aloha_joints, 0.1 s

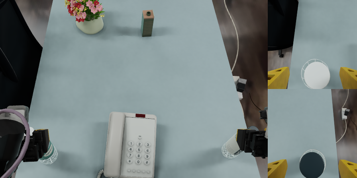R joints -26 50 48 -46 -18 -20, 250 -373 204, 71 1 -70, 2 -100 0, 65. L joints -27 49 52 -51 -20 -21, 243 250 222, 72 2 -69, 3 -100 0, 64. Camera 0 2 854, 52 -5 -86, -2 -100 4
[-0.478, 0.852, 0.903, -0.884, -0.347, -0.369, 0.69, -0.452, 0.871, 0.844, -0.809, -0.315, -0.343, 0.69]

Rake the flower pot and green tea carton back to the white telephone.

[-0.454, 0.868, 0.869, -0.847, -0.303, -0.327, 0.69, -0.422, 0.895, 0.827, -0.781, -0.275, -0.300, 0.68]
